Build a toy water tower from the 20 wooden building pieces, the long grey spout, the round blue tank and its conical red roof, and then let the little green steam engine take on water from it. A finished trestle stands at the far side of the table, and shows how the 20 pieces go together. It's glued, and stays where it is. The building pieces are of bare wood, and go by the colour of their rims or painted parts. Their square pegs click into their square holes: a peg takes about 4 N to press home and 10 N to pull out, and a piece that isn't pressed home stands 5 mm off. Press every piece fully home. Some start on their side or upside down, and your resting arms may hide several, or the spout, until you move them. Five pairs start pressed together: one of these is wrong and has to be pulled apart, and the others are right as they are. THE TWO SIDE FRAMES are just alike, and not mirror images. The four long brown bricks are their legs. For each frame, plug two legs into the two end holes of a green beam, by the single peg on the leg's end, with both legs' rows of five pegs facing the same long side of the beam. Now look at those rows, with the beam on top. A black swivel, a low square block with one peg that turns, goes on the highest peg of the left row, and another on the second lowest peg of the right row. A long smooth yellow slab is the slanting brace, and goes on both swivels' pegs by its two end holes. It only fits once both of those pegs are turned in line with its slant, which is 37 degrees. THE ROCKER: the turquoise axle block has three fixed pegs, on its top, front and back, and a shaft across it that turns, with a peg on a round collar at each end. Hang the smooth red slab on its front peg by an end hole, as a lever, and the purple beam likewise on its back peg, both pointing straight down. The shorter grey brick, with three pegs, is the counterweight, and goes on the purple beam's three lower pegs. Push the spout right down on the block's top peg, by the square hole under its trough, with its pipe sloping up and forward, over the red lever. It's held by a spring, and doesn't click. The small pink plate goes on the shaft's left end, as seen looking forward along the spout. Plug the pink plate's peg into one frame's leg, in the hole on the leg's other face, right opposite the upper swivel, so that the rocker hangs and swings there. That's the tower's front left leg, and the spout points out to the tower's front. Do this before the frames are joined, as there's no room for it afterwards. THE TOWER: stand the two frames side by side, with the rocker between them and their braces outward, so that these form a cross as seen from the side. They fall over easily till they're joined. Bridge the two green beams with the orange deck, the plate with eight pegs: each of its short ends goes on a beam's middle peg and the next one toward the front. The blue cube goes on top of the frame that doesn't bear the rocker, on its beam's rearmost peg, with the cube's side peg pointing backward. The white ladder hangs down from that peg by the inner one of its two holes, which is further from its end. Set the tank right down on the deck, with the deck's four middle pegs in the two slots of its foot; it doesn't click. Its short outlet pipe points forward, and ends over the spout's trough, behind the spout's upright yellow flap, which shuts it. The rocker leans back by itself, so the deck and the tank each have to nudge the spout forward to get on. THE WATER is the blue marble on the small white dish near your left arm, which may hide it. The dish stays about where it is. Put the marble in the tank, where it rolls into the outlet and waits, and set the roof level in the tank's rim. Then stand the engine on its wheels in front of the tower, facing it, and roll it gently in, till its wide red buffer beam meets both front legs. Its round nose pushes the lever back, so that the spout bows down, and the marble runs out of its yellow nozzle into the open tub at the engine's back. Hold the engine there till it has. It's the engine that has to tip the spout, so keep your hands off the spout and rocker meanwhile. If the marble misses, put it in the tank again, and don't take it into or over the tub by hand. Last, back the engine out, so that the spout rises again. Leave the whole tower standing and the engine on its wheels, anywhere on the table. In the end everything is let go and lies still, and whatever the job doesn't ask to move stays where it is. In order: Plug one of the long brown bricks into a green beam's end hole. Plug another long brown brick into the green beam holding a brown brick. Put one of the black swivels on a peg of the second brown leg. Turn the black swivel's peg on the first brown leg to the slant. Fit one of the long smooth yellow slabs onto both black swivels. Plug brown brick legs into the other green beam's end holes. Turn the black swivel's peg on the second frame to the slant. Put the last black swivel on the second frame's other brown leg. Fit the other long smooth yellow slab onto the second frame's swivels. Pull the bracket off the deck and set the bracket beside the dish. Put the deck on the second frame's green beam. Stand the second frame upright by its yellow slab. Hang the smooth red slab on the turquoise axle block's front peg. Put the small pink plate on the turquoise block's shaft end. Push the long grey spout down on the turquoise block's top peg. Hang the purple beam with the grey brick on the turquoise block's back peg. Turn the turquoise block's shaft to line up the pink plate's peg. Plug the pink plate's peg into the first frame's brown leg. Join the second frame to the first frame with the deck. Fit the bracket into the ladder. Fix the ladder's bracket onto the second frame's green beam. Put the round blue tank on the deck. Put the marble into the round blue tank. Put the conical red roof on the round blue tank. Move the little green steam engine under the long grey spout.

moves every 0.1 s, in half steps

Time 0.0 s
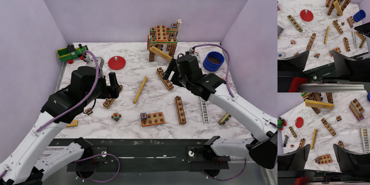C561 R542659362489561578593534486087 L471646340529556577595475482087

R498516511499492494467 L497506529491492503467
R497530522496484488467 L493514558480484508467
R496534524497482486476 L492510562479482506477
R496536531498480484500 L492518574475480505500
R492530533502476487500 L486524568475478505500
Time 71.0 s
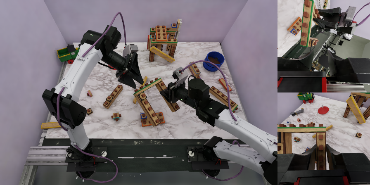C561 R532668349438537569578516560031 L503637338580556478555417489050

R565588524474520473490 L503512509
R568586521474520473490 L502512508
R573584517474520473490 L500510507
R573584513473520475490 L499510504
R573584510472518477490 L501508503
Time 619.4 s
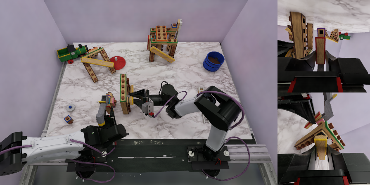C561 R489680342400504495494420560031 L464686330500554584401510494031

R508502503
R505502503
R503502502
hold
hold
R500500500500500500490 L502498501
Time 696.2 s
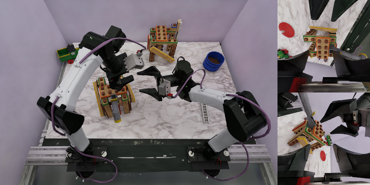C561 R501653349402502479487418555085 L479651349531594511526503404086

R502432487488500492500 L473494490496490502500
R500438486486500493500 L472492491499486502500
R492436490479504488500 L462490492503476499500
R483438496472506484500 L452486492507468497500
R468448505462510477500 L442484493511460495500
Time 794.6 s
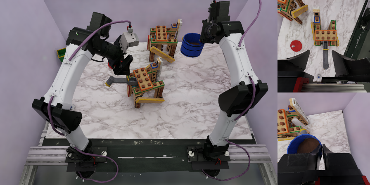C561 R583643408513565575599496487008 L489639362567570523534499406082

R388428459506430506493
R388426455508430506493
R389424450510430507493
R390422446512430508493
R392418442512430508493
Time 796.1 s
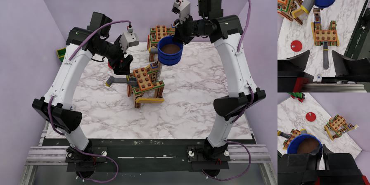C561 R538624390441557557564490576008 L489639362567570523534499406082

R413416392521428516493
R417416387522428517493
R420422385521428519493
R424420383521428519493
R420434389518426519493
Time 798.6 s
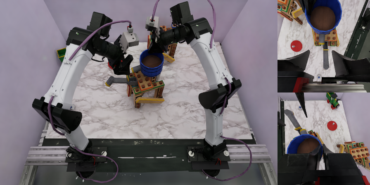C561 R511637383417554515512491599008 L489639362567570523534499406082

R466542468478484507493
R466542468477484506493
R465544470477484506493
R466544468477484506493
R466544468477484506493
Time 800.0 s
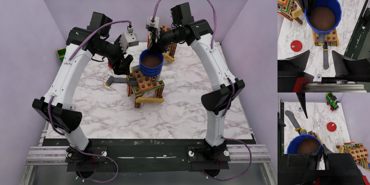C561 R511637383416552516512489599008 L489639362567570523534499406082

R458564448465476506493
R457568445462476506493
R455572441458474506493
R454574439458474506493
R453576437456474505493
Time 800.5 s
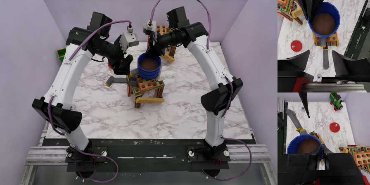C561 R508642381415552510508494600008 L489639362567570523534499406082

R467546442464478507493
R468538440468482505493
R463538440468482505493
R465538441468482505493
R461538440467482502493
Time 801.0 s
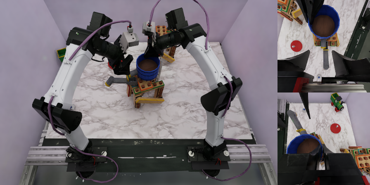C561 R506642381414551508507495600008 L489639362567570523534499406082

R457538438467482502493
R462538438467484502493
R470534444470486502493
R477534451470486502493
R480532451473486501493
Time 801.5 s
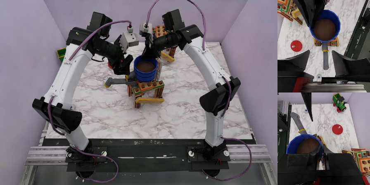C561 R503643379414550506505497600008 L489639362567570523534499406082

R482532452473486501493
R482532452473486501493
R482532452473486501493
R482532452473486501493
R480532451473486501493
R480530451475486505493
R481528449477486506493
R481528449477486506493
R480530451475486505493
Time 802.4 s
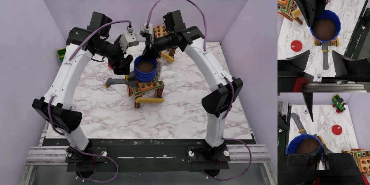C561 R504642378413549507506496600008 L489639362567570523534499406082

R480534451473486504493
R480536451474484502493
R480540451474484502493
R480546451474484502493
R480550451473484501493
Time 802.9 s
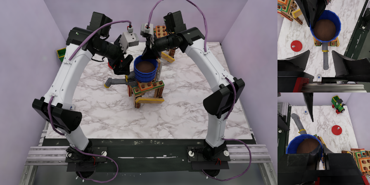C561 R504642378413548508507495600008 L489639362567570523534499406082

R480554451473484501493
R482566452471484497493
R482572452469484496493
R483580453468486493493
R482586455468486491493
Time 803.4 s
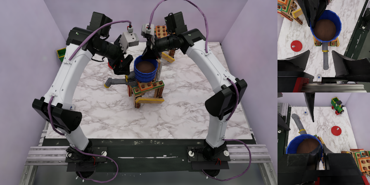C561 R504642378412546509507494600008 L489639362567570523534499406082

R482586455466486490493
R482586455466486490492
R482586455466486490492
R481576453467484492492
R479568452467484495492
R479568452467484495492
R479568452467484495492
R479568452467484495492
R479568452467484495492
R479568452467484495492
R479568452467484495492
R479568452467484495492
R479568452467484495492
R477552458472484498492
R476534465477486502492
R478538461473486497492
R478540457470484495492
R478540457472484496492
R479538455473484497492
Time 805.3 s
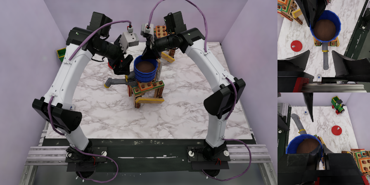C561 R504642378412547508507496600008 L489639362567570523534499406082

R481538453475484498492
R481540453475484498492
R481544453475484498492
R481550453475484498492
R481554453475484498492
R481558453475484498492
R481566453473486497492
R482574455471486493492
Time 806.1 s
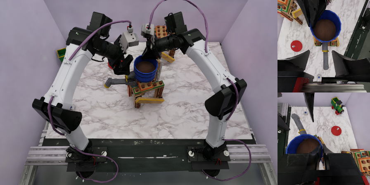C561 R504642378412546509507494600008 L489639362567570523534499406082

R482582455469486492492
R482588455469486489492
R484588456469486489492
R484588456467486488492
R482578455468486491492
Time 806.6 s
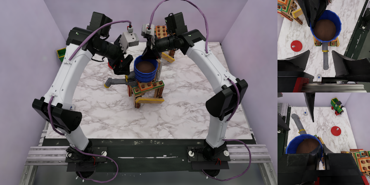C561 R504642378412546509507493600008 L489639362567570523534499406082

R479570452468484493492
R479570452468484493492
R481570453468484493492
R481570453468484493492
R479570452468484493492
R481570453468484493492
R481570453468484493492
R479570455468484493492
R479570452468484493492
R477552458473486497492
R477534463477486502492
R478536461475486498492
R480538458472484496492
R478538457473484494492
R479538455473484497492
R481538453475486498492
R481540453477486499492
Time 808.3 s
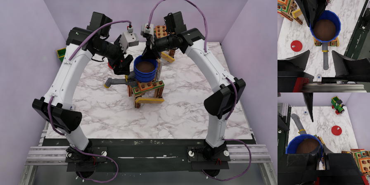C561 R503642378412547508507495600008 L489639362567570523534499406082

R481544453477484499492
R481550453478484497492
R481554453476484496492
R481558453475484498492
R481568453474486495492
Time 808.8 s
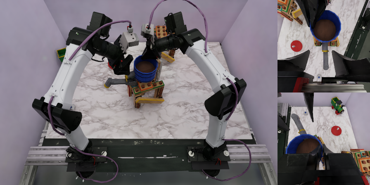C561 R504642378412547509507495600008 L489639362567570523534499406082

R483574453473486494492
R482582455471486490492
R484588456469486489492
R484588456467486488492
R484588456467486488492
R481578453469486492492
R479570455470484495492
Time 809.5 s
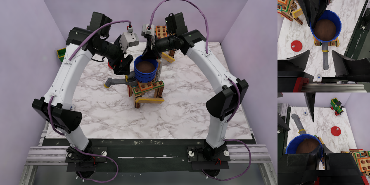C561 R504642378411545510507493599008 L489639362567570523534499406082

R479570455470484495492
R478572454468484493492
R479572455468484493492
R479572455468484493492
R479572455468484493492
R479572455468484493492
R479572455468484493492
R479572455468484493492
R477554458473486497492
R474536463477486502492
R474538459475486498492
R474540456473484494492
R474540456473484494492
R475538455473486494492
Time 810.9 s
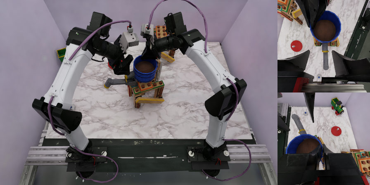C561 R503642378412546509507494600008 L489639362567570523534499406082

R479540455474486495492
R479542455475486498492
R479546455475486498492
R479552455475486498492
R481556453475486498492
R481558453475486498492
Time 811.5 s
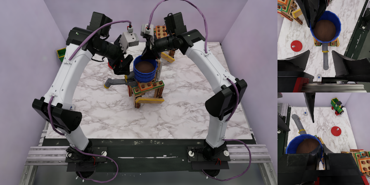C561 R503642378412546509507493600008 L489639362567570523534499406082

R481568453473486494492
R482578455469486492492
R482584455469486489492
R482590455467486488492
R482590455467486488492
R482588455467486488492
R481580453469486492492
R479570452470486495492
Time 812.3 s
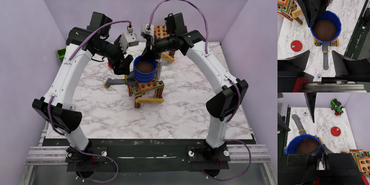C561 R503642378411545510507492599008 L489639362567570523534499406082

R478570454470486495492
R478572454468486493492
R479572455469484492492
R479572455469484492492
R478572454469484492492
R478572454469484492492
R478572454469484492492
R478572454469484492492
R481554461473486497492
R483536467476488501492
R486538464473486497492
R491540460471486493492
R491540460471486493492
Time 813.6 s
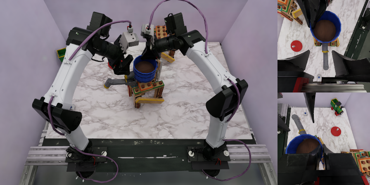C561 R503642378412546510507494600008 L489639362567570523534499406082

R491540460472486496492
R490540457473486497492
R490540457474486495492
R490546457474486495492
R490550457474486495492
R491554456474486495492
R491558456474486495492
R493568457473486494492
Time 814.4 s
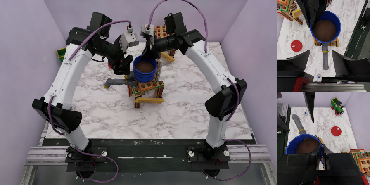C561 R503642378412546509507494600009 L489639362567570523534499406082

R493576457471488493492
R493582457471488490492
R494588458469488489492
R494590458467488488492
R493590460467488488492
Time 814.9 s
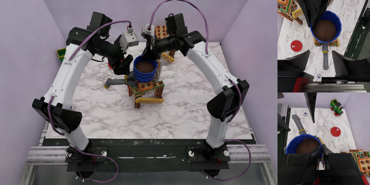C561 R503642378411544510507492599009 L489639362567570523534499406082

R493590460466488487492
R490580457466488490492
R490572457469486492492
R490572457468486491492
R490572457468486491492
R490572457468486491492
R490572457468486491492
R490572457468486491492
R490572457468486491492
R490572457468486491492
R490572457468486491492
R482554462472486496492
R477536466477486499492
R480538465473486497492
R483542465471486493492
R484540463471486493492
R485538461473486494492
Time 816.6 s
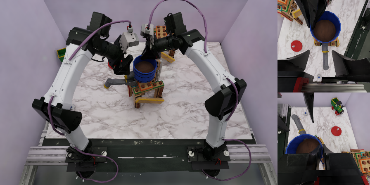C561 R503642378412546509507495600009 L489639362567570523534499406082

R485538461476486496492
R486540460478486497492
R486544460478486497492
R484550458478486497492
R484554458478486497492
R484558458478486497492
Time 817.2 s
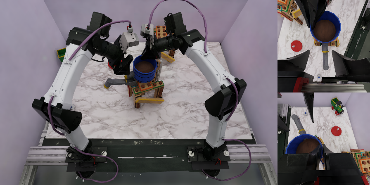C561 R503642378412546509507494600009 L489639362567570523534499406082

R486568460476486493492
R486576460474486492492
R488582461472486488492
R489588459472486488492
R489588459470486487492
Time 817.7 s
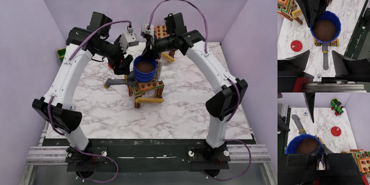C561 R503642378411545510507493600009 L489639362567570523534499406082

R488588461470486487492
R486578460471486490492
R484570458473486494492
R484570458473486494492
R484570458471486493492
R483572460471486493492
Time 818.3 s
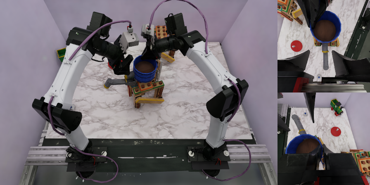C561 R503642378411545510507493599009 L489639362567570523534499406082

R483570460471486493492
R483572460471486493492
R484572458471486493492
R483572460471486493492
R483572460471486493492
R479552460473484497492
R472534460478484500492
R474536456475484498492
R476538453473484494492
R476538453473484494492
R477536451474484495492
R479538452476484496492
R479540452476484496492
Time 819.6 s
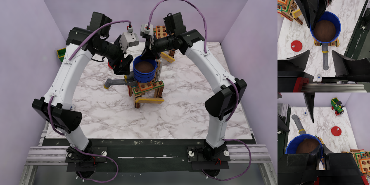C561 R503642378412546509507494600009 L489639362567570523534499406082

R479544452476484496492
R478550450476484496492
R478554450476484496492
R478556450476484496492
R480566451474484495492
R480574451472484491492
R482582452471486490492
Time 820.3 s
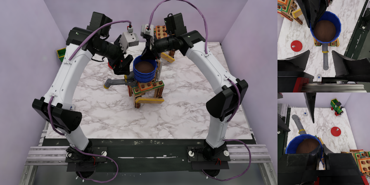C561 R503642378411545510508493599009 L489639362567570523534499406082

R482588452469486489492
R482588452469486489492
R482588452469486489492
R479580452469484489492
R477570451469484492492
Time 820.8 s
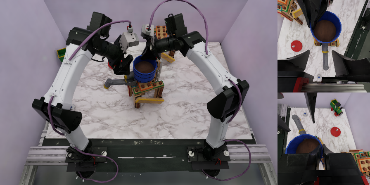C561 R503642378411544511508492599009 L489639362567570523534499406082

R477570451469484492492
R477570451469484492492
R477572451469484492492
R477572451469484492492
R477572451469484492492
R477570451469484492492
R477570451469484492492
R477570451469484492492
R477550458475484498492
R476528465479486503492
R477526466479486503492
R477524466478486500492
R482526466477486499492
R486528467474486495492
R488528463474486495492
R489528462474486495492
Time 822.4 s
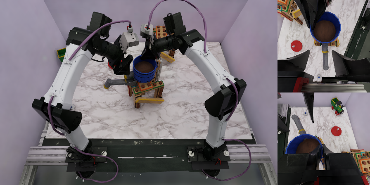C561 R502642378412546509508495600009 L489639362567570523534499406082

R491526460478486497492
R491526460478486497492
R491526460479486498492
R491526460479486498492
R491526460479486498492
R491526460479486498492
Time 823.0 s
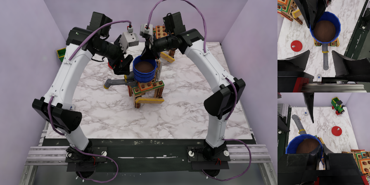C561 R502642378412546508507495600009 L489639362567570523534499406082

R492526461481488497492
R493524464481490497492
R494526465481492497492
R494524465481492497492
R494526465481492497492
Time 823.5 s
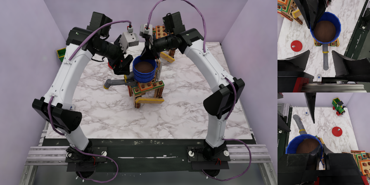C561 R502642378412546507505495600009 L489639362567570523534499406082

R496526466481492497492
R498510484489496498492
R500496500500500500492
R500494500
R501490498
R505490496499502497492
R508488496
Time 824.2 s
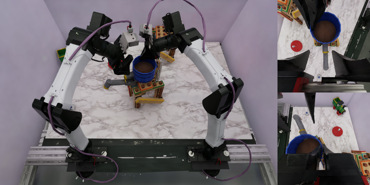C561 R502642378412547506505496600008 L489639362567570523534499406082

R512490493501504496492
R514492493
R513494494
R516494494501504496493
R516494494501504496492
R516494494501504496493
R516494494501504496493
R516494494501504496493
R514494493501504496493
R513494494
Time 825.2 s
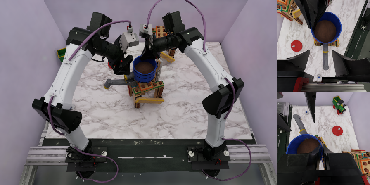C561 R503642377413549507506496600008 L489639362567570523534499406082

R511494495
R507496497
R502494497
R497486501503500507493
R494484501503500507493
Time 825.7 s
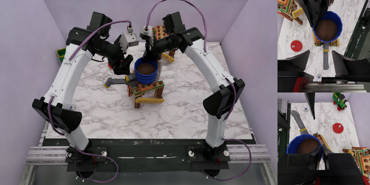C561 R504644376415552508507497600008 L489639362567570523534499406082

R494482501503500507493
R494482501503498507493
R494482501503500507493
R494482501503498507493
R493482500503498507493
R494484501503498507493
R494486501503498507493
R494486501503498507493
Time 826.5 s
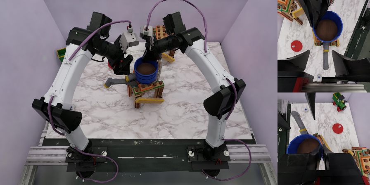C561 R504643376414551508507496600008 L489639362567570523534499406082

R493488500
R496492499
hold
R502510501
R502514501
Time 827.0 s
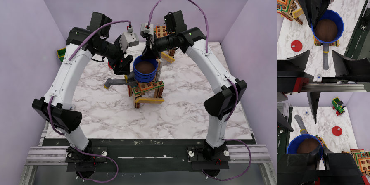C561 R503640376412547508506495600008 L489639362567570523534499406082

R502512501
R503512502
R507516504493502493493
R510520507489502491493
R508520506491502492493
R506520509493502493493
R505528511494502494493
R505528511494502494493
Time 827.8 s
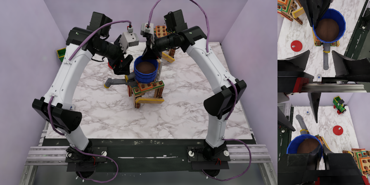C561 R504640375413548507506497600008 L489639362567570523534499406082

R502530511494502494493
R502532511496502495493
R502536511496502495493
R502540511496502495493
R504532512
R501526513
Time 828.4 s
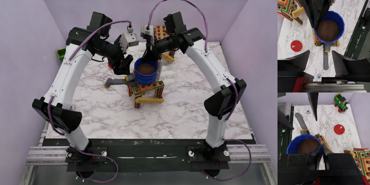C561 R504643375413549506506499600008 L489639362567570523534499406082

R503536514500502493493
R503544514498502492493
R504550515498504489493
R506556516496504488493
R506554516497504486493
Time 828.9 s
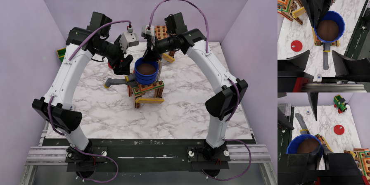C561 R504643375412548506506499600008 L489639362567570523534499406082

R508556517497504486493
R504546515498504489493
R503538514498502492493
R503538514498502492493
R503538514498502492493
R503538514498502492493
R503538514498502492493
R503538514498502492493
R503538514498502492493
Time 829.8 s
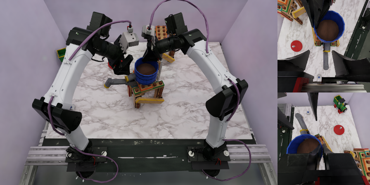C561 R504643375412547506506499600008 L489639362567570523534499406082

R503538514498502492493
R503538514498504489493
R506534516499504490493
R511530517499506490493
R509530518502506489493
R507530522503506488493
R506530523505506489493
R507530526505506489493
R507528529506506487493
R506528530508506488493
R503528531509506487493
R502528530509504487493
R501528532509506487493
R503528535510506485493
